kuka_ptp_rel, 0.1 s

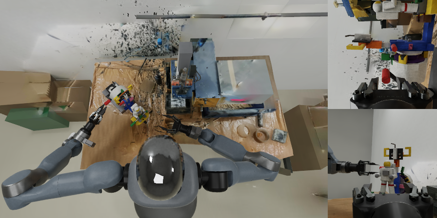R joints -48 30 -31 111 38 34 -17, 325 13 194, 33 94 12, 94 -34 6, 71. L joints -8 10 90 -105 30 -13 -54, 412 362 223, 86 -52 0, 1 0 -100, 40. Camera -16 -15 1283, 36 1 -93, -1 -100 -1

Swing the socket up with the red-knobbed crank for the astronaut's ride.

R: GRIP(71.0)
L: PTP_REL {A1 -0.09, A2 -0.19, A3 -0.11, A4 0.01, A5 -0.21, A6 0.06, A7 0.27}
L: GRIP(39.4)
